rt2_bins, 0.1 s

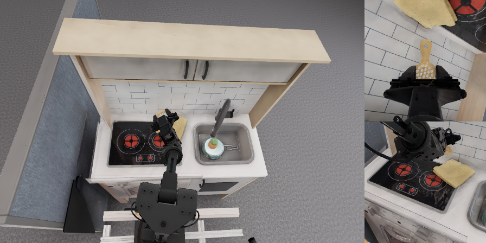R 374 4 128, 88 22 -43, -38 86 -33, 40. Camera 1 0 764, 48 -9 -87, -2 -100 9

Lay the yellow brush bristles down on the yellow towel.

0 130 124 126 141 123 129 82
